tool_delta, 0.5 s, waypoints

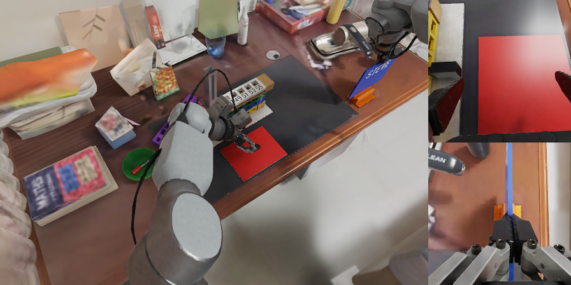R 542 642 691, 42 86 28, 55 0 -84, 5. L 110 764 478, 57 76 30, 55 -8 -83, 92. Camera 814, -1 86 52, 100 1 0

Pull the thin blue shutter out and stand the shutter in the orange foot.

R491504514500500500495 L500500500501499500501
